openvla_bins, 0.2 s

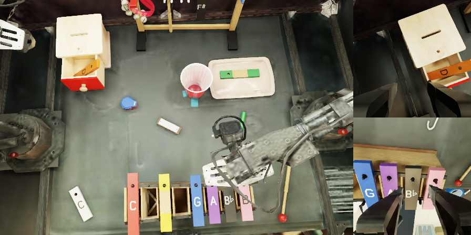R 136 156 662, 2 39 92, 99 -15 4, 39. L -404 -204 702, 13 -17 98, 96 26 -8, 42. Camera 854, -1 -28 -96

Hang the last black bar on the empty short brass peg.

129 136 128 133 129 133 160 128 128 128 128 128 127 183
